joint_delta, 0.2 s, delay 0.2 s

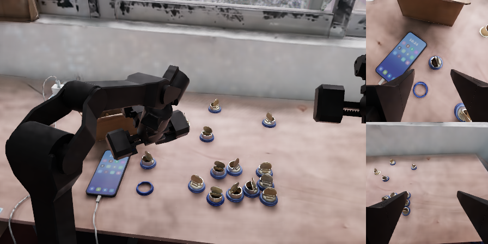R joints 0 69 75 -45 0 -1, 350 -230 279, 77 0 -64, 0 -100 1, 85. L joints -14 100 75 -45 -24 -50, 392 201 99, 39 32 -86, 64 -77 1, 61. Camera -197 -1 623, 79 14 -59, 18 -98 0

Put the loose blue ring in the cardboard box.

L431400321568497485499
